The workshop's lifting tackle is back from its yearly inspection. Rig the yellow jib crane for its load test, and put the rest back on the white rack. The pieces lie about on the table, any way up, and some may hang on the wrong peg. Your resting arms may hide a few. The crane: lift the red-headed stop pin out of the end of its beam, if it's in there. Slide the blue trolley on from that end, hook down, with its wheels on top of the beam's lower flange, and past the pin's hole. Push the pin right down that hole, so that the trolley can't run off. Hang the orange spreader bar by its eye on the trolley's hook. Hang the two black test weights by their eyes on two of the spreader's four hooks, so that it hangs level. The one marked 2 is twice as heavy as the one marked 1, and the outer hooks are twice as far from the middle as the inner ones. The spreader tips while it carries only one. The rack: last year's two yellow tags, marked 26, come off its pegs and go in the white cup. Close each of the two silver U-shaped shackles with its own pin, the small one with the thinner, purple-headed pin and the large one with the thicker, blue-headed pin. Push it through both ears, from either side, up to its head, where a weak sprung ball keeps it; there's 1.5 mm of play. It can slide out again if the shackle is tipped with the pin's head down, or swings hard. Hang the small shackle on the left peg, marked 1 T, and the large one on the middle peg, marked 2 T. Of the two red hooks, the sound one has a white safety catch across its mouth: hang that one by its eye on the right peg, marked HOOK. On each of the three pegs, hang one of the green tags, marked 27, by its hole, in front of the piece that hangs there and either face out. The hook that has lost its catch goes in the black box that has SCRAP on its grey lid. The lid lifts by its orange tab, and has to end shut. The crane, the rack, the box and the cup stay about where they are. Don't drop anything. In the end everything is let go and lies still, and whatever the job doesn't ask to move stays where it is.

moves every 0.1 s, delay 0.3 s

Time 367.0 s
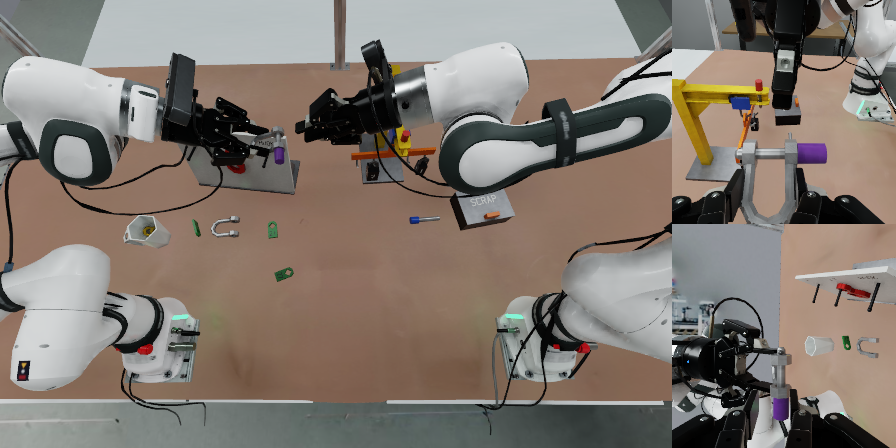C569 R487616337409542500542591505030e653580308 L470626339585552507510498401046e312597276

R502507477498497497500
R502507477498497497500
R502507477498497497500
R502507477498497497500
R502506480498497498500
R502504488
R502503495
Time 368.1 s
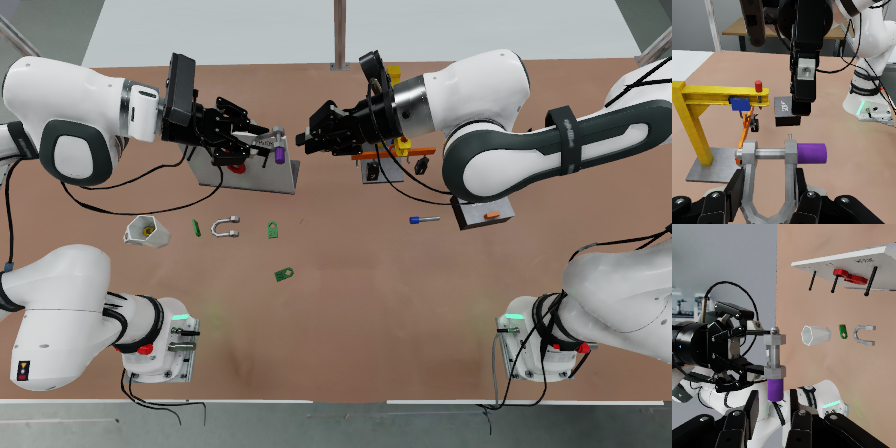C569 R487618332410543497543590504030e654579308 L470625339585552507510498400046e312597276

hold
hold
hold
hold
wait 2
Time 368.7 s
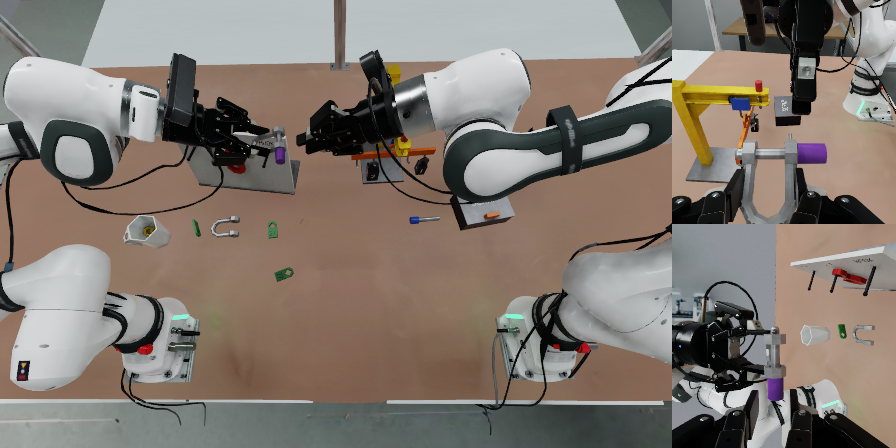C569 R487618332410544497543590504030e654579308 L470626339585552507510498401046e312597276

hold
hold
hold
L494500497502502503490
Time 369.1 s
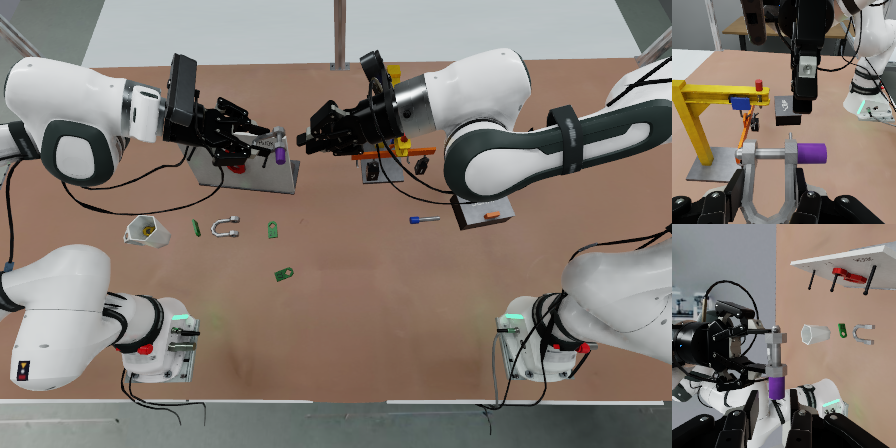C569 R487618331410543496543590504030e654580308 L470626339585552507510498401046e313596276

L488500494503504506490
L476502490506508512490
L465501487508511517490
L457501486510512519490
L453500485510513519490
L452502485510514518490
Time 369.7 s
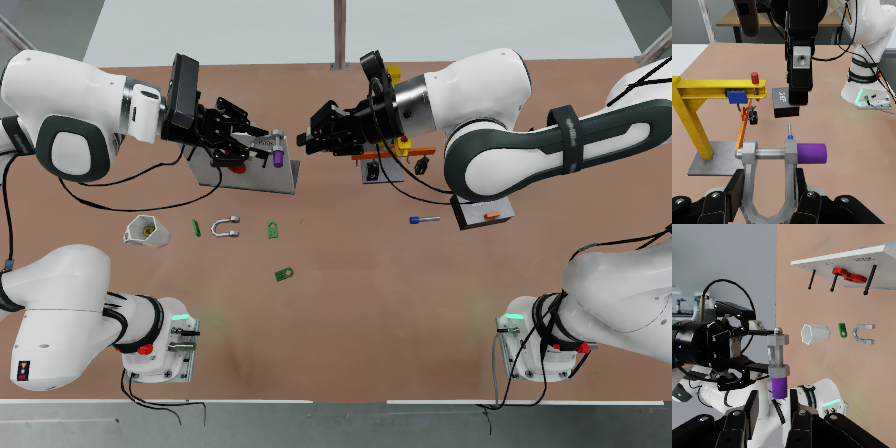C569 R487618331410543496543590504030e654580308 L468627338581558505505502400046e313596275

L452505486510516518490
L452508488510517517490
L453511490510517517490
L453513493510518517490
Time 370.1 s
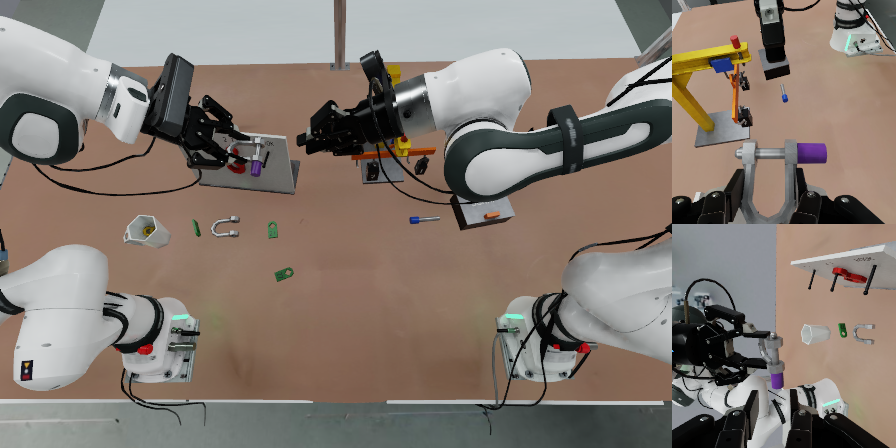C569 R487618331410543496543590504030e654580308 L457629336567574503491512401046e311596271

L453515494511518516490
L453518497511519515490
L452520498510520515490
L452523500510521514490
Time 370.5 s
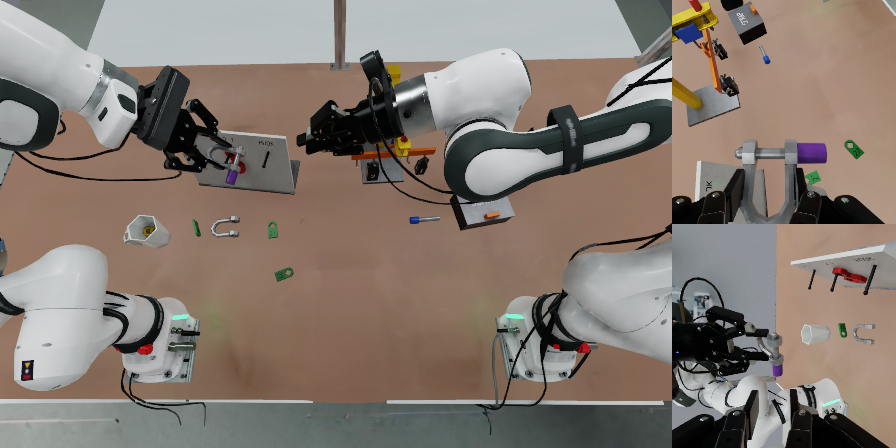C569 R487618331410543496543590504030e654580308 L443634336550587501469519407046e310598269

L453525503510521512490
L465518500506516507490
L467521501506516506490
L466525501506518507490
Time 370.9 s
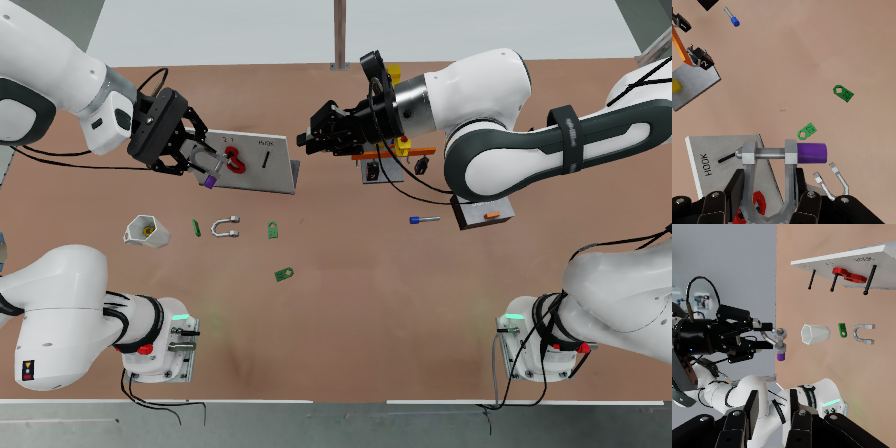C569 R487618331410543496543590504030e654580308 L433640338536593504451522416046e310598269

L471522499505515505490
L471525499506516505490
L469529501507518505490
L473525497506516504490
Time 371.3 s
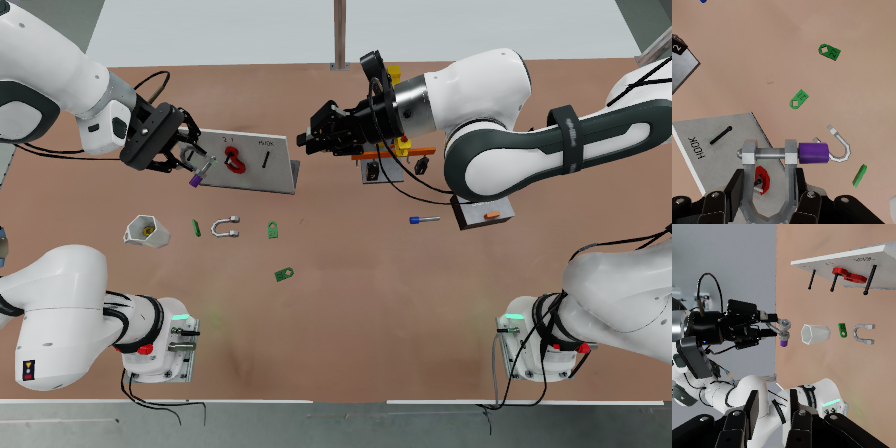C569 R487618331410543496543590504030e654580308 L423647343527596506435522427046e308600268

L473528498506517504490
L472530500508519504490
L478525498506516503490
L478527499507517503490
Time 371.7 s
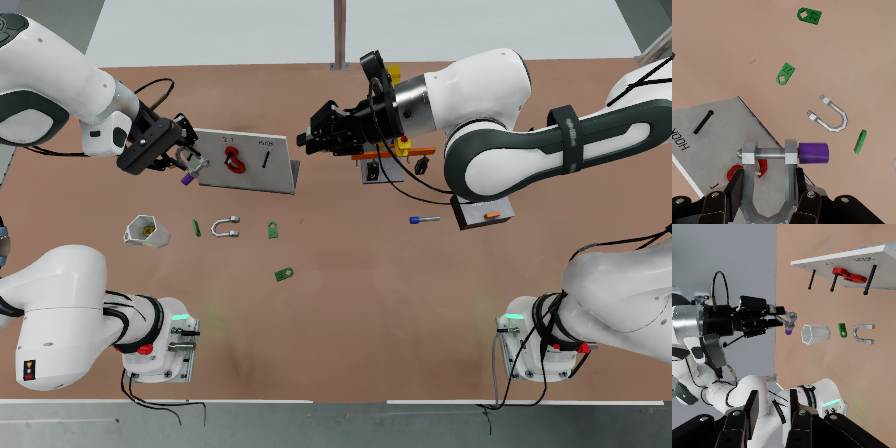C569 R487618331410543496543590504030e654580308 L416654348520597509424522439046e307603268

L478529502510519504490
L478532505512521505490
L480534505513522505490
L484532504514522505490
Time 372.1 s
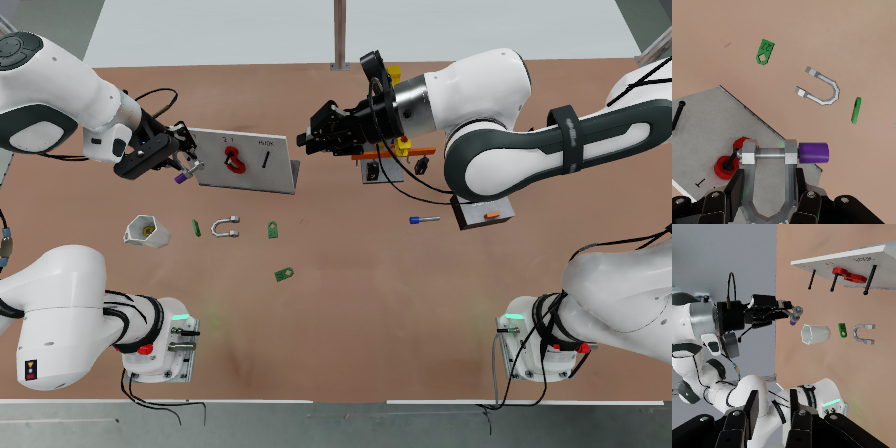C569 R487618331410543496543590504030e654580308 L409662353514598515413520454046e305606267

L487530503515522506490
L490528502516521506490
L492524500515520506490
L496517496511515504490
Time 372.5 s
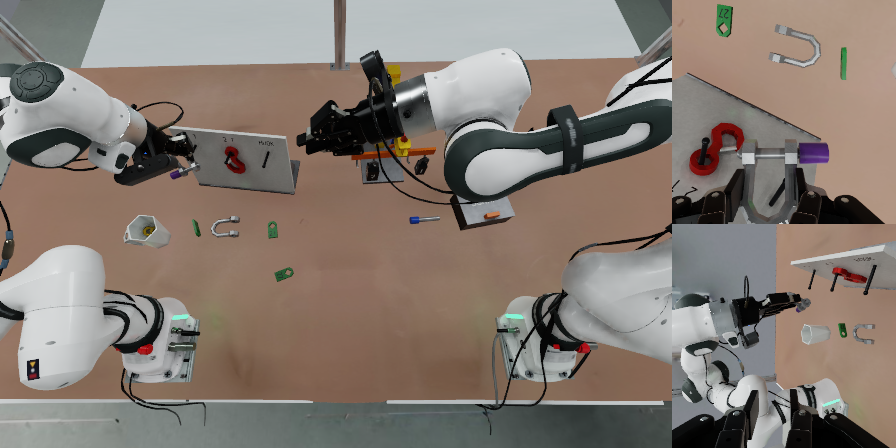C569 R487618331410543496543590504030e654580308 L402673359508596526404515475046e303610264

L498513494511513503490
L499510495511512503490
L499510495510512503490
L500508493508510502490
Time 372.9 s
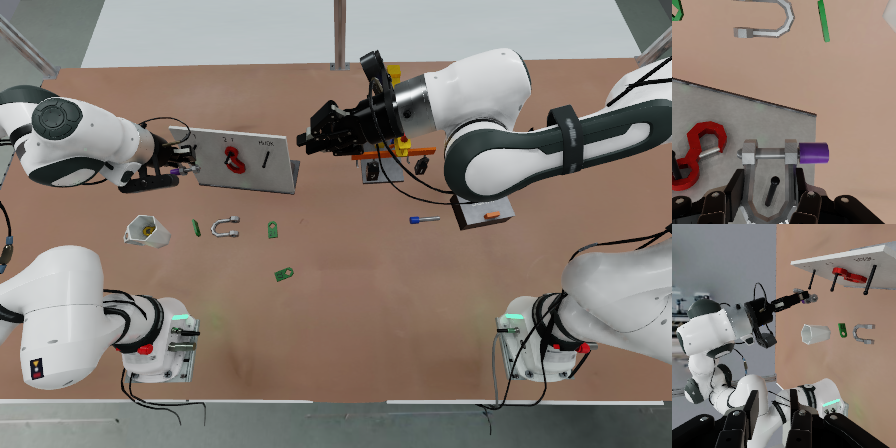C569 R487618331410543496543590504030e654580308 L399679362505592538401509491046e302612261

L500507493507509502490
L501506493508509502490
L501506493508508502490
L501506492507507502490
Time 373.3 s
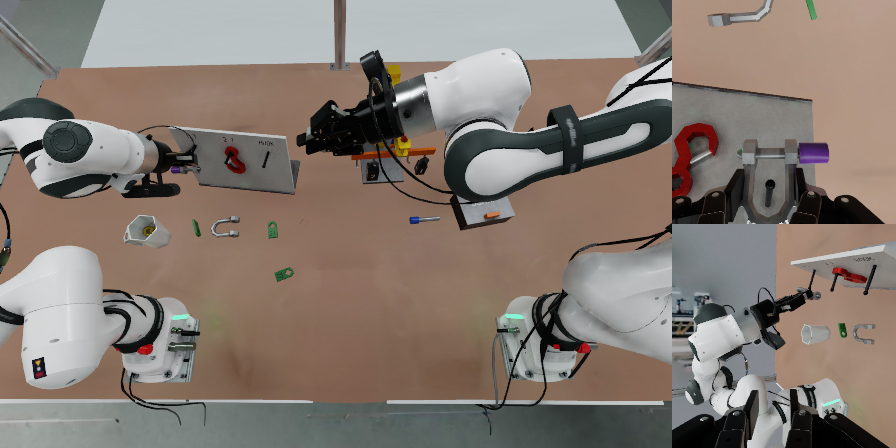C569 R487618331410543496543590504030e654580308 L398683364503589546400503501046e301613259

L500505492506507502490
L501503492505506501490
L501502492504505500490
L501501491502503499490
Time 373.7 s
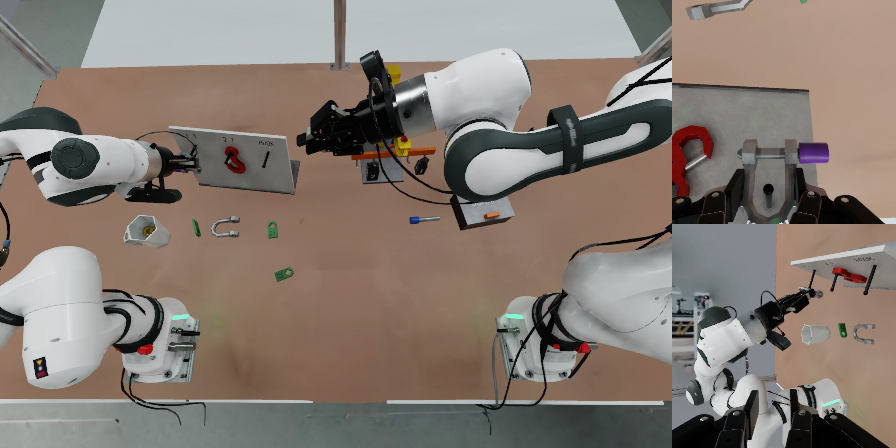C569 R487618331410543496543590504030e654580308 L398685365503585552400499507046e301614257

L501500490e498508484
L501499490e498507485
L500499490
L500500490
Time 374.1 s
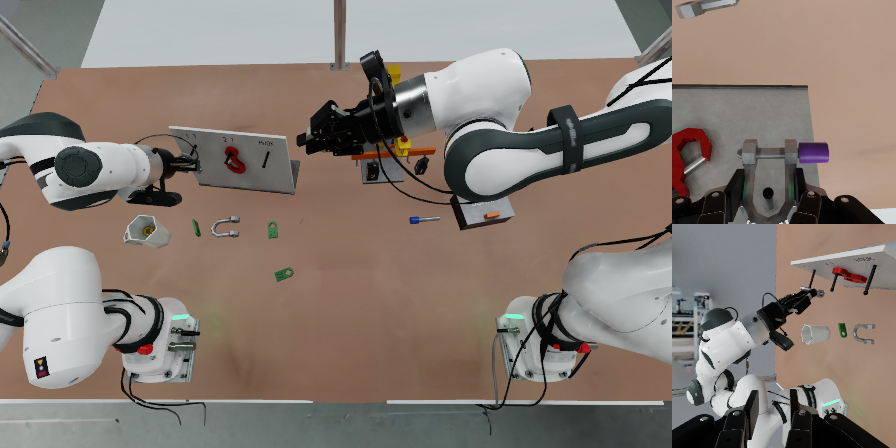C569 R487618331410543496543590504030e654580308 L398685365503584554400498509046e301614257

L500500490
L500500490
L500500490
L500500490
